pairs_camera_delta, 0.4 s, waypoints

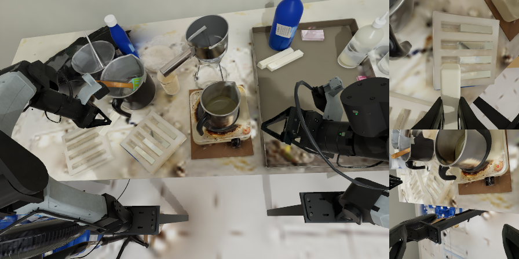R 189 7 458, -54 -7 84, 80 28 53, 98. L -276 -30 655, 52 26 81, 69 43 -59, 17. Camera 727, -14 -38 -92

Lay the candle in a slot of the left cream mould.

R: position x=+0 y=+0 z=+0 rotation rx=-0.1 ry=+0.0 rz=+0.1 grip=+1 | L: position x=-150 y=+14 z=+80 rotation rx=+7.3 ry=-4.3 rz=+20.5 grip=-14
